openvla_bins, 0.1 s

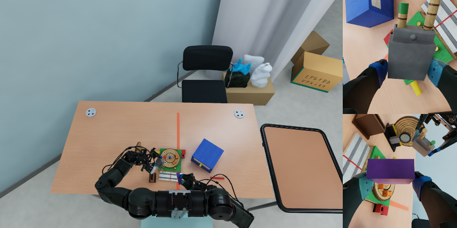R 55 382 1143, -87 -23 44, -11 -78 -62, 46. L -78 285 1180, 75 23 62, -47 84 25, 47. Camera 1320, 0 -51 -86

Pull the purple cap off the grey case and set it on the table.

137 131 134 135 148 114 0 128 128 128 128 128 128 7
